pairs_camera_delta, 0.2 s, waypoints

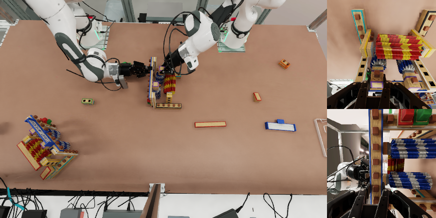R -74 -223 877, 100 -1 0, 0 32 95, 32. L -8 -225 877, -61 25 75, -2 94 -34, 32. Camera 935, 0 -32 -95

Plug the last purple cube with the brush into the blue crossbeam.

R: position x=+0 y=+0 z=+0 grip=-31 | L: position x=-9 y=+1 z=-5 rotation rx=+1.1 ry=-0.9 rz=-0.8 grip=-32
